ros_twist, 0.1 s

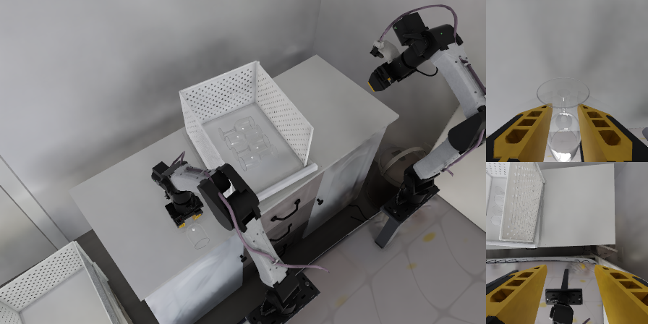R 271 -326 346, 44 -1 -90, -2 -100 0, 65. L 395 342 35, -4 0 -100, -8 -100 0, 33. Camera -193 575 1169, 47 -37 -80, -61 -79 0

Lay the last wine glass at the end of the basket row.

right_twist: {linear: {x: 0.000, y: 0.000, z: 0.000}, angular: {x: 0.00, y: 0.00, z: 0.00}}
right_gripper: {position: 0.065}
left_twist: {linear: {x: 0.000, y: 0.000, z: 0.000}, angular: {x: 0.00, y: 0.00, z: 0.00}}
left_gripper: {position: 0.032}
